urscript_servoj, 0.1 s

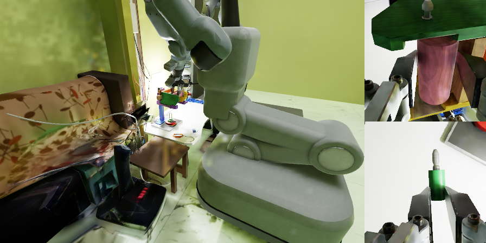R joints -103 -62 35 117 49 11 -32, 316 -210 150, -13 23 -97, 88 48 0, 13. L joints -76 -77 100 -134 69 -29 14, 298 -42 230, 26 -27 -93, 96 -5 29, 33. Camera -223 800 567, 44 -77 -46, -87 -49 -1
servoj([-1.7908, -1.0744, 0.6024, 2.0459, 0.8492, 0.1995, -0.5574]) # right
rq_move(222) # right
servoj([-1.3319, -1.3491, 1.7538, -2.3331, 1.2097, -0.5117, 0.2357]) # left
rq_move(171) # left

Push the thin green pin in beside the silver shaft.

servoj([-1.7023, -1.0885, 0.5923, 2.1072, 1.0157, 0.1156, -0.5589]) # right
rq_move(255) # right
rq_move(255) # left
